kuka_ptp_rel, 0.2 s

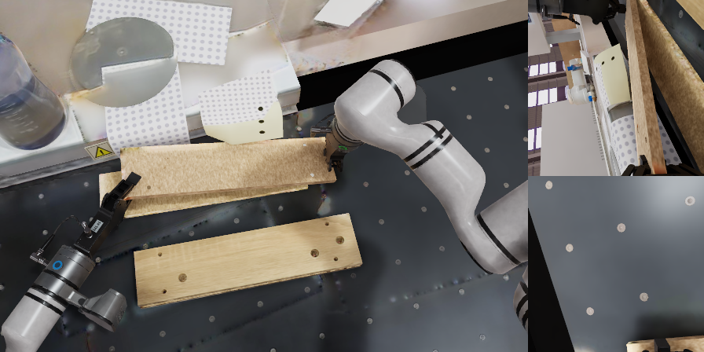R joints 58 103 -91 -58 -148 -91 313, 477 -198 22, 25 -3 -97, -93 28 -25, 0. L joints -13 -113 78 60 69 54 23, 489 147 89, 74 -66 -14, 2 23 -97, 12. Camera 155 21 781, 38 -11 -92, -28 -96 0

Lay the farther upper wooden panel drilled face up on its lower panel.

R: PTP_REL {A1 -0.53, A2 -1.56, A3 0.62, A4 -1.89, A5 1.01, A6 -2.01, A7 -0.55}
L: PTP_REL {A1 0.13, A2 -0.05, A3 0.05, A4 0.19, A5 0.12, A6 -0.02, A7 -0.05}
L: GRIP(0.0)
